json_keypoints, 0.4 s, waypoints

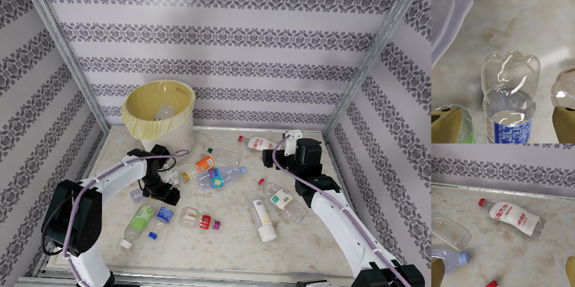R 422 -248 246, 87 12 -48, 14 -99 1, 92. L 303 170 75, -7 -18 -98, -33 -92 19, 72. Camera -65 -26 848, 65 1 -76, 3 -100 1
{"right": {"points": [317.4, -262.5, 303.5, 413.9, -192.7, 245.3, 429.4, -304.1, 246.2]}, "left": {"points": [311.7, 190.9, 192.7, 287.7, 127.2, 83.7, 318.1, 212.1, 66.1]}}

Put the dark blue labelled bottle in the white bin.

{"right": {"points": [317.3, -262.2, 303.4, 413.6, -192.0, 245.1, 429.2, -303.9, 245.8]}, "left": {"points": [317.2, 178.1, 144.1, 299.4, 113.1, 34.8, 329.9, 197.5, 17.8]}}
